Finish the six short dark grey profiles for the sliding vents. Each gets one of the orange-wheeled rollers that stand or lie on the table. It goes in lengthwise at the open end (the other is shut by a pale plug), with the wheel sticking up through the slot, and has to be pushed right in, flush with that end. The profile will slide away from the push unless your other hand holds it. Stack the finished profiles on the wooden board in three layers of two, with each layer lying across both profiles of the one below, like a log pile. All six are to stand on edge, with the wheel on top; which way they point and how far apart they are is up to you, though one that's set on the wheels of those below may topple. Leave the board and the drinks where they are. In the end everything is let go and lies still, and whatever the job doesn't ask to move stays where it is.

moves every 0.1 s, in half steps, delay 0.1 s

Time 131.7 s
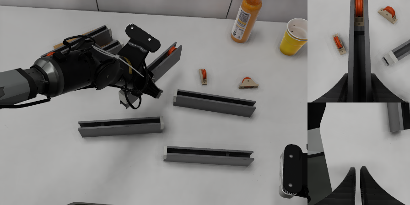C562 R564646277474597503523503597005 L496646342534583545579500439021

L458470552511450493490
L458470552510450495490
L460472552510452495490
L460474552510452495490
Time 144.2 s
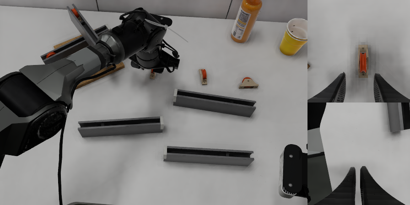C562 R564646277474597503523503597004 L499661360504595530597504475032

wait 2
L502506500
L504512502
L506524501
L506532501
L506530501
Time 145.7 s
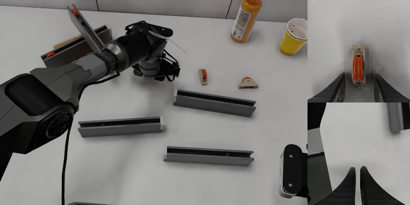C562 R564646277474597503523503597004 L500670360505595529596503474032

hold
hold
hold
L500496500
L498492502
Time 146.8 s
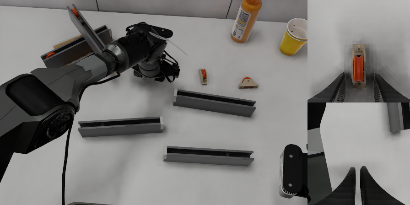C562 R564646277474597503523503597004 L500670360505595529597503474025

L498494500500500500483
L498494500500500500488
L498496500500500500488
L498496500500500500488
L498496500
L498496500
L498480500
L498464500
R487500507 L498436500
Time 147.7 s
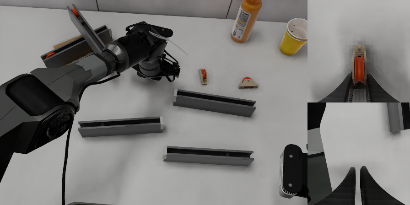C562 R564646277474597503523503597004 L500670360505595530597503474014

R471500515500498504500 L498412500
R467498517 L500412500
R452498528501496508500 L495424494498504500490
R435498536501494510500 L489438489496508502490
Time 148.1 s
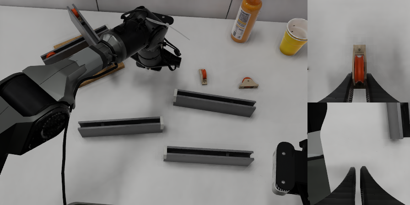C562 R561647279473596502521504598004 L500659361505595530597503475014

R422498543503494512500 L484446483496510502490
R441496531503496508500 L487458489496508502490
R441496531503498510500 L476472484494512503490
R435498534501496510500 L466486475490518505490
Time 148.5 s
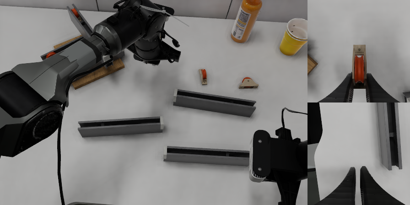C562 R551647285469595502516503599004 L499652359506596529595504470014

R421498541501494512500 L457490468489524507490
R439496534501496510500 L468490477490520505490
R437496534501496510500 L466490477490520503490
R431496534501494510500 L461492473490524503490
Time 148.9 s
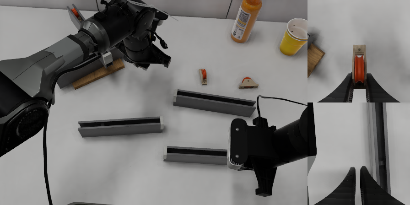C562 R541647290464593501512504599004 L493651355505597523591504459014

R419496541501494512500 L455494464488528505490
R439496532501496510500 L466494475492522503490
R439496532501496510536 L466494475492522501490
R431496534501494510536 L461492471492524499490
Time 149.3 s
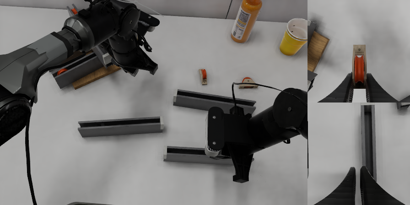C562 R530647296460592499508504600011 L487650350505599516585504448014

R419496539501494512522 L455492466492528497490
R438496530501496510500 L468492475494522497490
R438496530501496510500 L463492473496522496490
R433496534501494510500 L457494470495524494490
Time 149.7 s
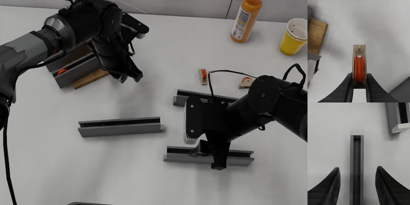C562 R520647301456590498504504600039 L480650344508599510578500437014

R419494539501492512500 L450494460493530495490
R436494530501494510500 L463494471495524494490
R436494528501494510500 L461494469497522494490
R433494532501494510500 L453494464497524492490
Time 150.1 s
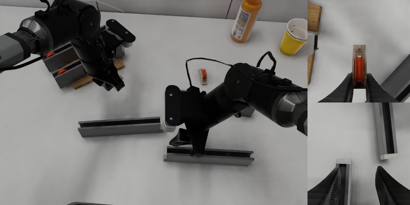C562 R509648307452588497500504600039 L473649339511599505568496427014

R421494537501492512500 L446494457495528490490
R438494528501494510500 L459494468497522492490
R442498521499494508500 L455494466499522490490
R440500522499492508500 L448496458501524488490
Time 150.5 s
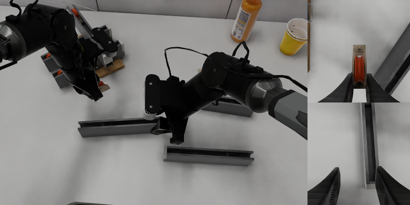C562 R499648314448585497497502600039 L465649332515599500558492419014

R432500524499492510500 L437496449501528486490
R449498515497494508500 L455496464501520490490
R466500505497496506500 L455496464503518490490
R480502500496496504500 L452496462507516487490
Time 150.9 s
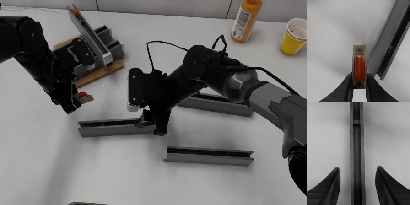C562 R490649319445584496494501600039 L456648325521598498547488413014

R484504497 L446496457507516487490
R486502497 L455496464507514489490
R490498495 L465506473505510491490
R491494495 L474512478505508491490
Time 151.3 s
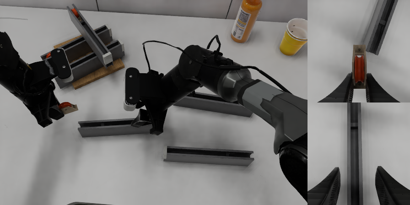C562 R489651319445583495494502600039 L447648319526597499540489409014

R493492495 L478516482503506492490
R493492493 L483514486503504494490
R493492493 L487510489504504496490
R493492493 L493504493
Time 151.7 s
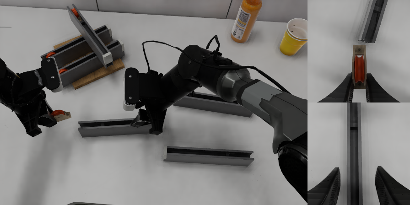C562 R489651319445583495494502600039 L444650316529596500536489407014

R493492495 L498506496
R495494494 L500510498
R495494494 L500516498
R497494494 L502518498
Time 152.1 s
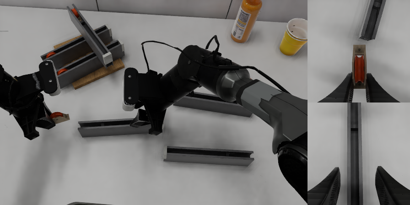C562 R488651319444583495494502600039 L443652315530596501535491407014

R497494494 L502514496
R497494494 L502510496
R497494494 L502506496
R497494494 L502506496
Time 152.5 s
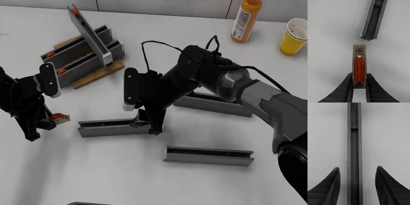C562 R488651319444583494493502600039 L443653315530595502535491407014

R498496496 L502504496
R498496496 L502504498
R498496498 L500504498
R498496500 L500504498
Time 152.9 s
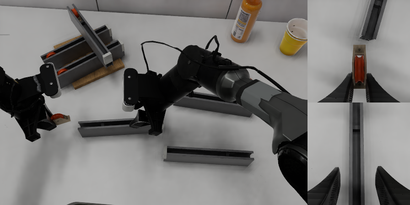C562 R488651319444583494493503600039 L443653315530595502535491407014

R500496500
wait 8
R500506500
R500516500
R500532500500502500500
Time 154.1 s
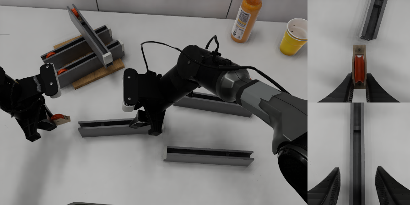C562 R488651319444582493492503600039 L443654315530595501535490407014

R500546500
R502548500
R502548500
R502542500
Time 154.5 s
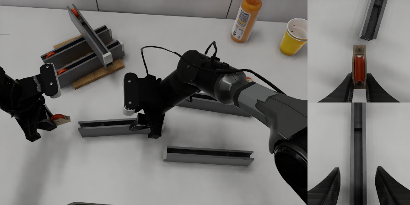C562 R487655318443582493492503600039 L443654315530595501535490407014

R502540500
R504538500
R504536498
R504534498
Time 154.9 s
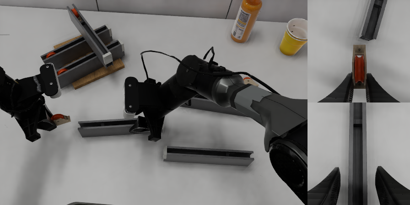C562 R487658318443582493492503600039 L443654315530595501535490407014

R504534500
R504532500
R504528500
R504522498
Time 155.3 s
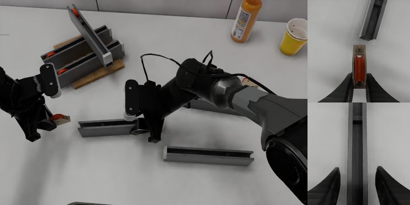C562 R487661318443582494492502600039 L443654315530595501535490407014

R504520498
R504518498
R504518498
R504518498
R504518498
R504518498
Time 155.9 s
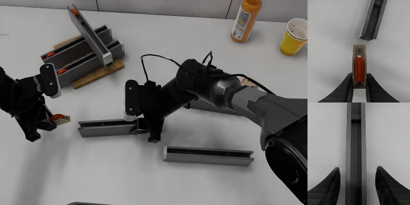C562 R487661319443582494492502600039 L443654315530595501535490407014

R504516498
R502510498
R502504498
hold
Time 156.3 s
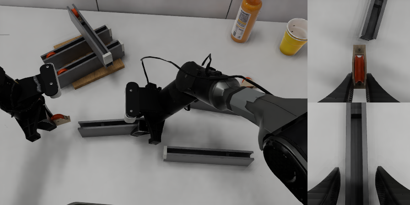C562 R488663318444582494493503600039 L443654315530595501535490407014

hold
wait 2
R500500500502502500461 L502512500
R500500502502502500461 L504520500
R498498502500500500476 L506526499
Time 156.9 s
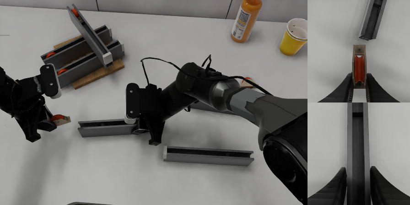C562 R488664318444583494493503600023 L443655315530595501535489407014

R498498500500500500480 L506524501
R498498500500500500480 L506520503
R500498502500500500480 L508518501
L508516501
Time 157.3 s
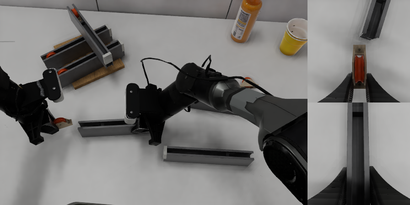C562 R488664318444583494493503600021 L443658315530595501536489407014

L508518501
L506512501
L506506499
L506502499
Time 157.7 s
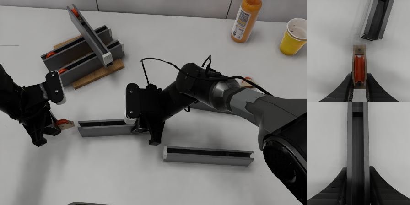C562 R488664318444583494493503600021 L444661315530595501536489407014

L506500499
L504500500
L504500500
L504500500
L504500500
L504500500
L504500500
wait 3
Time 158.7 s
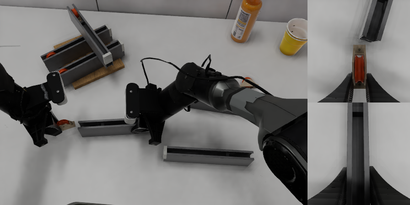C562 R488664318444583494493502600021 L444661315530595501536490407014

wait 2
L504500498502504500490
L508500497502508500490
L510500495502510500490
L510500497502512500490
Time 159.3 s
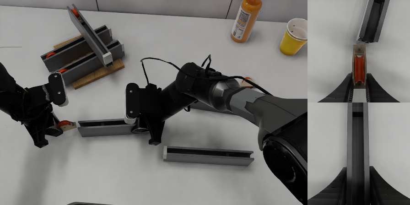C562 R488664318444583494493502600021 L445661314531595501533490406014

L512500495504516500490
L516500495504520500490
L512498497504514500490
L508498497502512500490
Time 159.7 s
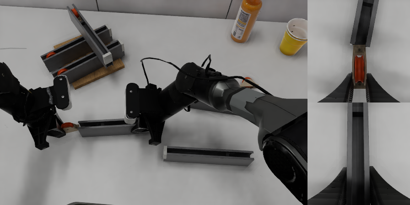C562 R488664318444583494493503600021 L447661314531595500525492403014

L508498497502510500490
L506500501504512500490
L504502504504512502490
L505504508506516503490
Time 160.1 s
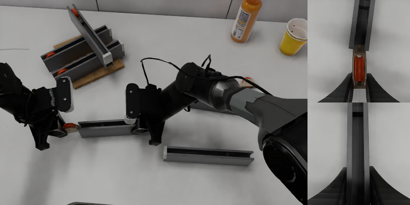C562 R488664318444583493493503600021 L448661314531595500520494402014

L503504512506520503490
L503504512506520503490
L501502512506518503490
L499500510506510503490
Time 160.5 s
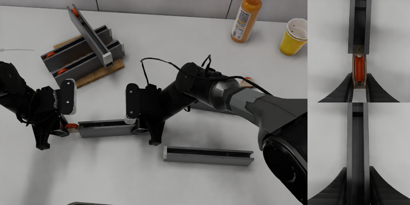C562 R488664318444583493493503600021 L448663315530595500511497401014

L499498510504506504490
L499500508
L499502506
L499508508
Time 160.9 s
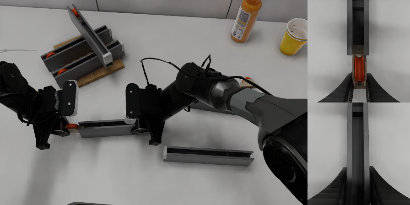C562 R488664318444583493493503600021 L449663315529596500508498400014

L501512506
L501510506
L507510505
L508512503
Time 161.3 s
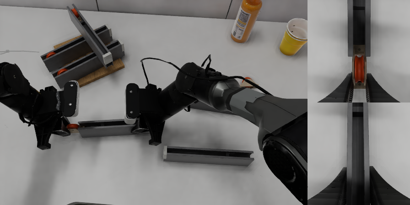C562 R488664318444583494493503600021 L449664315529596501507499400014

L514510503
L516510503
L514510501
L514510501
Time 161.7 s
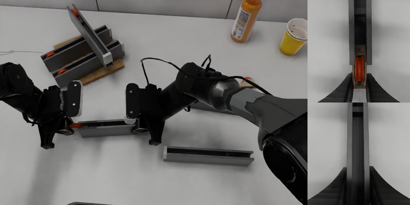C562 R488664318444583494493503600021 L451664316529596502506500400014

L514508501
L512508501
L510508499
L508508499
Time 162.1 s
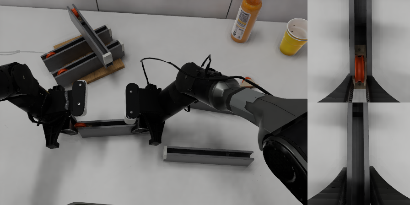C562 R488664318444583494493503600021 L453664316529596502507500400014

L506508499
L504508500
L504508500
L504508500
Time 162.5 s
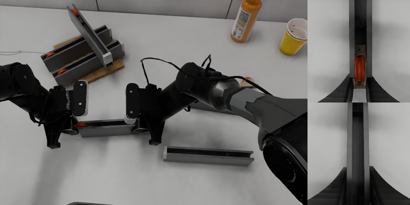C562 R488664318444583494493503600021 L454664316529596502507500400014

L504508500
L504508500
L504508500
L504508500
L502508500498500500515
L504508500498500500515
L504508498498500500512
L502502502
hold
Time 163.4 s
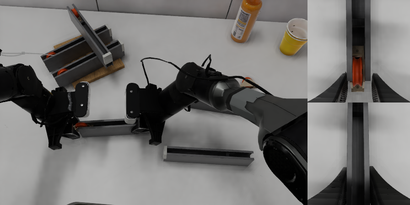C562 R488664318444583494493503600021 L454665316529596500507498400027

hold
L482500500
L466502497
L453504494
L447502495502498502500
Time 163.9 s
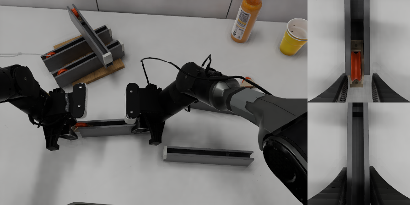C562 R488664318444583494493503600021 L452666315529596500507498400027

L464496499
L480494502
L492494505
L496494502
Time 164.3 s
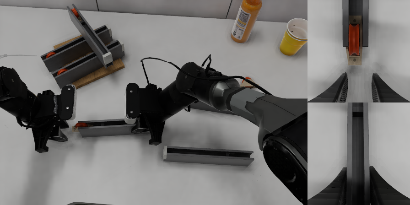C562 R488664318444583494493503600021 L447667314528596500508498400027

L496494502502500500480
L496494502502500500480
L496494502502500500490
L496494504
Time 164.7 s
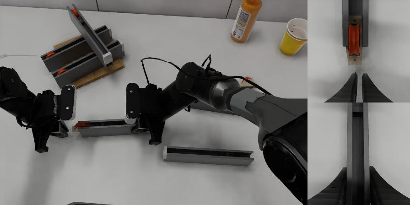C562 R488664318444583494493503600021 L447667314528596500508498400005

L496494504
L496496502
L496496502
L502496504
L508496503
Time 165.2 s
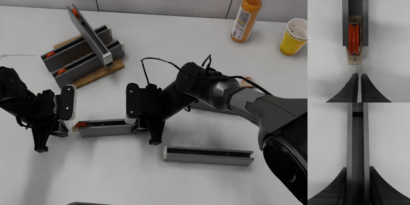C562 R488664318444583494493503600021 L447667315528596500507498400003

L518494504
L527494506
L533494507
L535496509
L535498511
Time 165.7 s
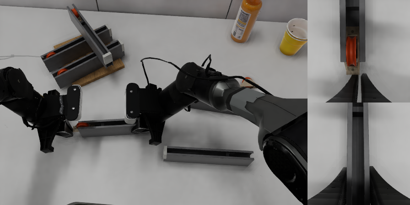C562 R488664318444583494493503600021 L451666314529596500507498400003

L535498509
L535498509
L543496510
R496500496 L541496508
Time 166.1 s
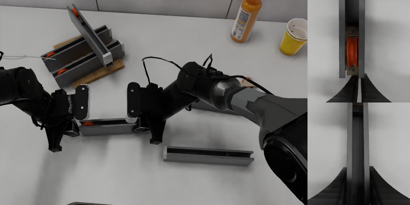C562 R489663319444583494493502600021 L454667315527596500508498400003

R495500494 L537494507
R491500493 L533494505
R491500493 L531494505
R489500491 L529492505
